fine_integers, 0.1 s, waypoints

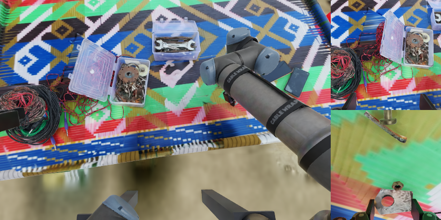R 540 -293 22, -45 -28 -85, 58 -82 -4, 53. L 372 373 423, 48 2 -88, 0 -100 -2, 88. Camera 277 49 743, 29 -1 -96, -1 -100 1
54039,-29280,2168,27535,8909,-8136,5285,37241,37305,42295,-30212,23,-7646,8758

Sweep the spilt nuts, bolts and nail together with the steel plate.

55966,-28007,2167,27479,8938,-8221,3520,37242,37306,42293,-30213,22,-7646,8760
